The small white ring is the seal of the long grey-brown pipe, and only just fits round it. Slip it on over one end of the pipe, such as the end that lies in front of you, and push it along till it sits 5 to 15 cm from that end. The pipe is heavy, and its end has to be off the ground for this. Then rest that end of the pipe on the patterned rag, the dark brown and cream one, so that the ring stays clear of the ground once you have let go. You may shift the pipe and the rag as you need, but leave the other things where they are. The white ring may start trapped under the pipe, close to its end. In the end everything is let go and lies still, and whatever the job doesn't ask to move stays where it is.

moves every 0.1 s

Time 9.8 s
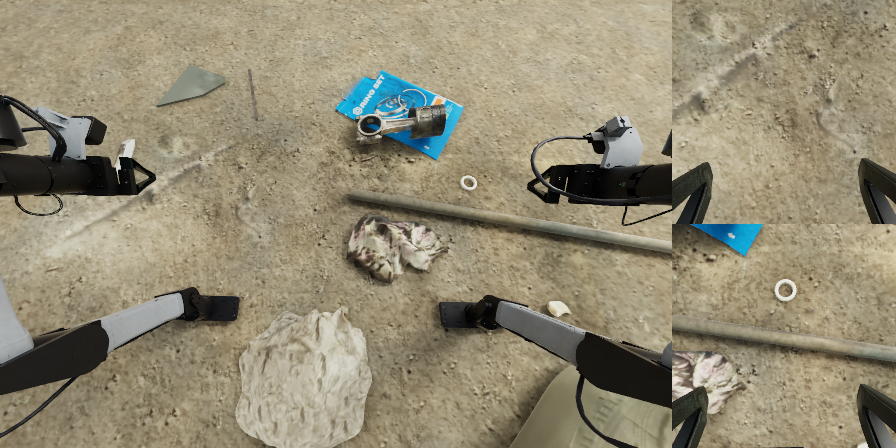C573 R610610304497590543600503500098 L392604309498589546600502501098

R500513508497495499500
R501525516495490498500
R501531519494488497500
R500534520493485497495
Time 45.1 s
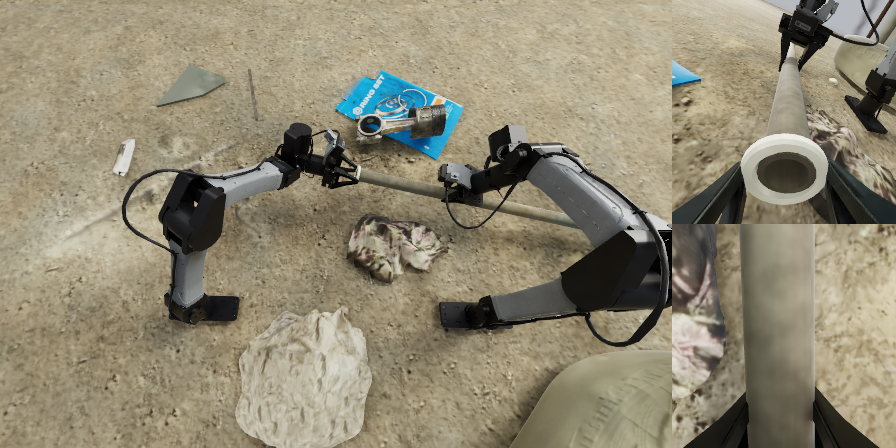C573 R579659320459591506517501599034 L513647332597518485493461408054

R483495496498499510490 L505527490469496499490
R484494496498499510490 L505522491471497505490
R484495497498499510490 L510516491478498506490
R484494498498499510490 L514511491486498504490
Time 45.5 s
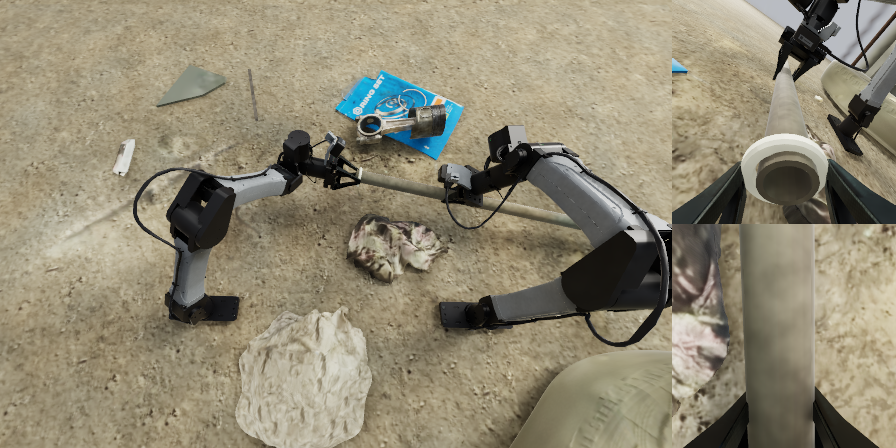C573 R579659320458591505517502599034 L514647331598512483492444417054

R484494498499499509490 L513511493491498504490
R484494499499499509490 L510511495494499503490
R485494500499500509490 L508510496496499503490
R485494500499500509490 L507510496497499502490
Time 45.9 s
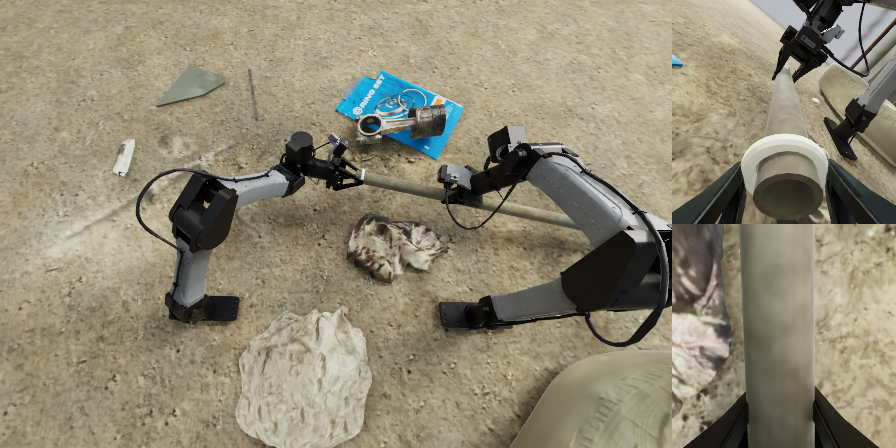C573 R579659319458591504517503599034 L516647330598512482493439421054

R485494500499500509490 L506510497498499502490
R485494500499500509490 L506511497498499502490
R485494500500500509490 L505510497
R485494500500500509490 L503510498
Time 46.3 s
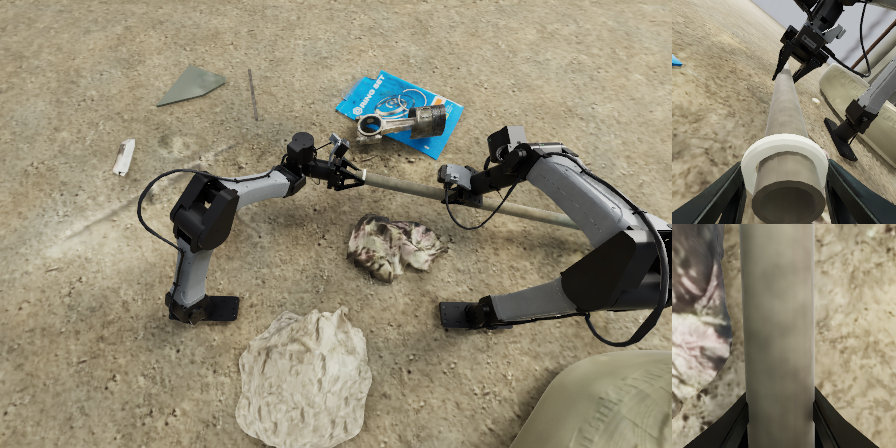C573 R579659319458591504517503599034 L517647330598512482493439421054

R485494500499500509490 L502509498
R485494500499500509490 L502509498
R485494500500500509490 L501509498
R485494500500500509490 L501509498
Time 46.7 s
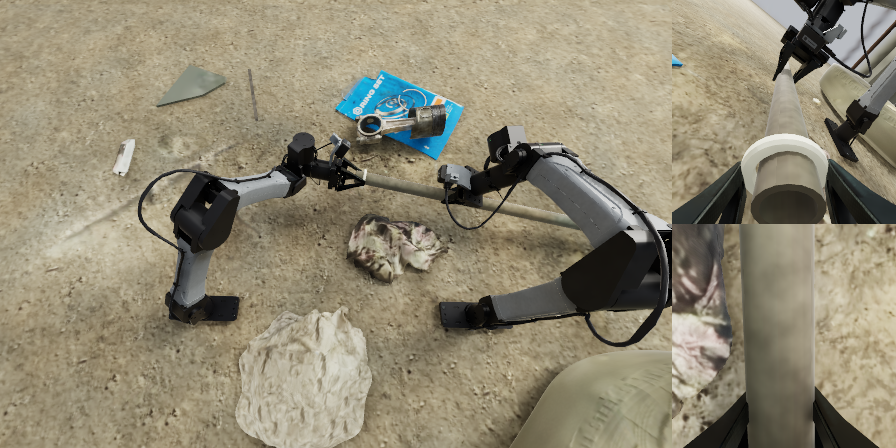C573 R579659319458591504517503599034 L517647330598513483494439421054

R485494500499500509490 L500509499
R485494500499500509490 L500509499
R485494500500500509490 L505508498506500500490
R485494501500500509490 L510507497513501499490
R485494500499500509490 L514506497519502497490
R485494500499500509490 L515505496523502496490
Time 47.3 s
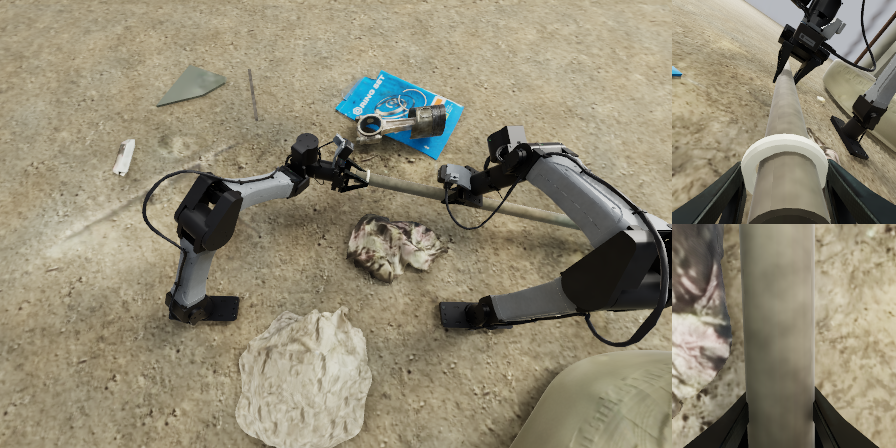C573 R579659319458591504517503599034 L520648329598513483492448415054

R485494500500500509490 L515504496525503496490
R485494501500500509490 L514503497526503495490
R485494500499500509490 L514502497526503495490
R486494500500500509490 L512502498523502496490
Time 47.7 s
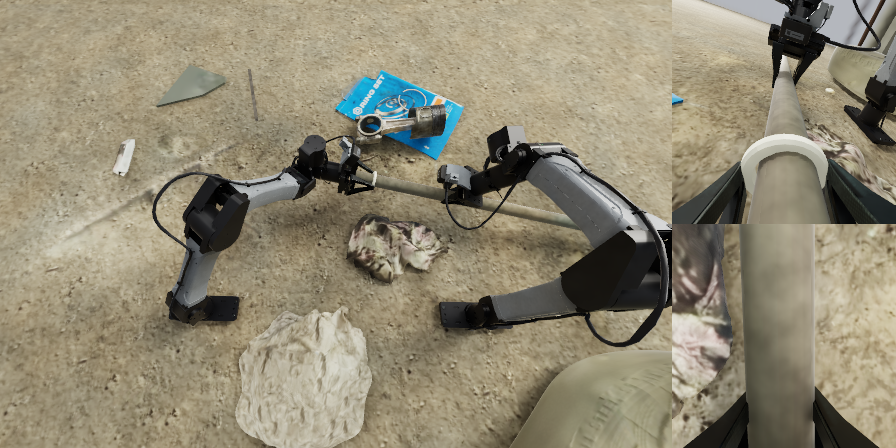C573 R579659319458591504516503599034 L524649328598512483488467406054

R486494501500500509490 L510501498520502496490
R486494501500500509490 L509500499519502496490
R486494501500500509490 L508500500518502497490
R486494501500500509490 L508499500518501497490
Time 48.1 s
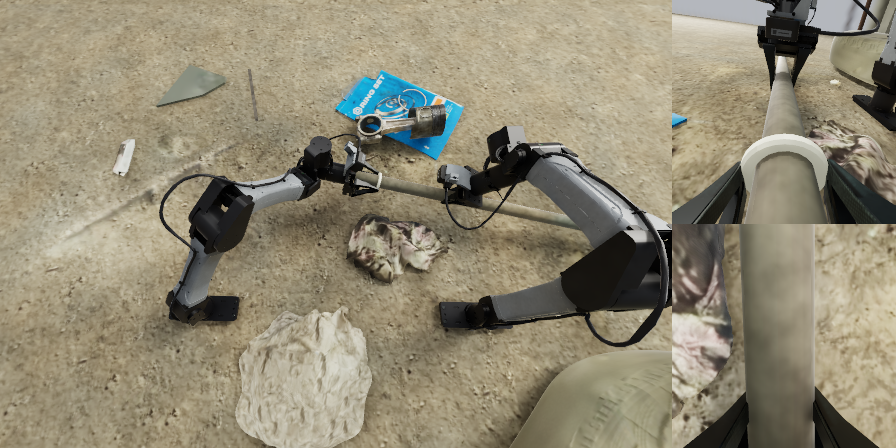C573 R579659319458591504516503599034 L528649327598512483485484402054

R486494501500500509490 L506499501515501497490
R486494501500500509490 L504498501511500497490
R486494500499500509490 L504499500508500498490
R485494500499500510490 L504499499506500499490
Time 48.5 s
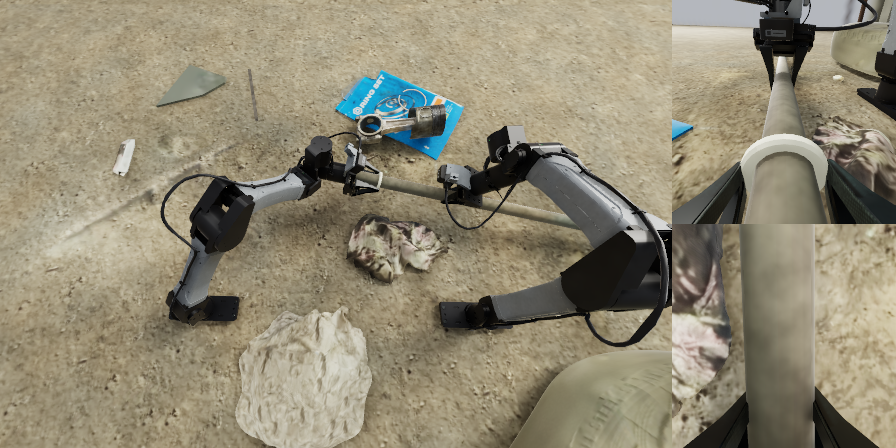C573 R579659319459591504517503599034 L528650327598512483484493402054

R485494500499500510490 L504499499505500499490
R485494500499500509490 L504499499504500499490
R485494500499500509490 L504499499504500499490
R485494500499500510490 L504499499504500499490
R485494500499500510490 L504499499504500499490
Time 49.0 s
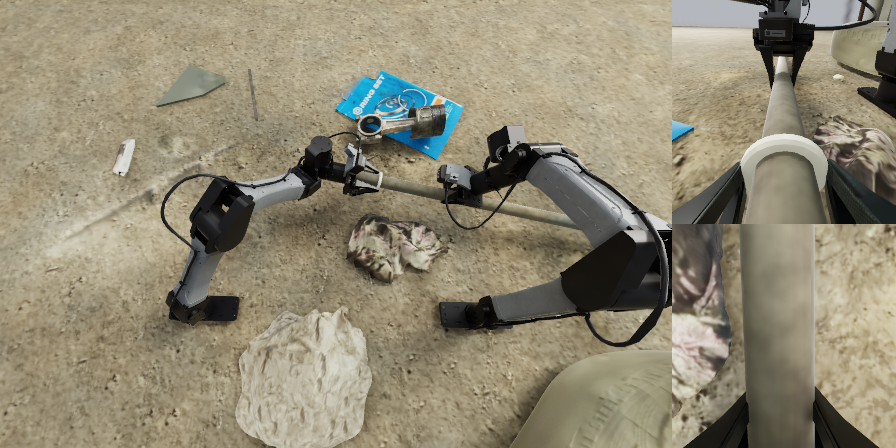C573 R579659319459591504517503599034 L528650327598512483484494401054

R486494500499500510490 L504499499504500499519
R485494500499500509490 L504498499504500499519
R485494500499500509490 L504499499503500499516
R485494498499499510490 L504497500
